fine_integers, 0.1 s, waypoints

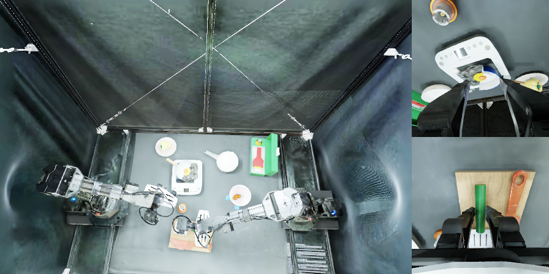R -108 12 38, 0 14 -99, -99 10 2, 17. L 52 158 141, 34 -21 -92, 41 91 -6, 36. Camera -206 16 1263, 43 -2 -90, 2 -100 3
-10783,1174,3774,-20427,22585,1605,1673,5192,15782,14141,5594,26940,-1938,3574

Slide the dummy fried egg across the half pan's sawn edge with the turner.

-10976,851,3003,-20497,22632,1387,0,5166,15711,14205,5637,26901,-2000,3636
